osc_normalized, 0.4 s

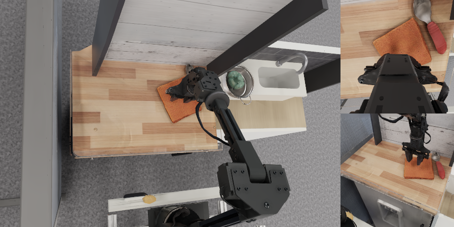R 325 -31 41, 0 0 -100, -9 -100 0, 28. Camera 146 251 716, 18 -34 -92, -5 -94 34

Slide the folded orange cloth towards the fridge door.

[0.001, -0.001, -0.165, 0.004, 0.027, 0.026, -0.11]
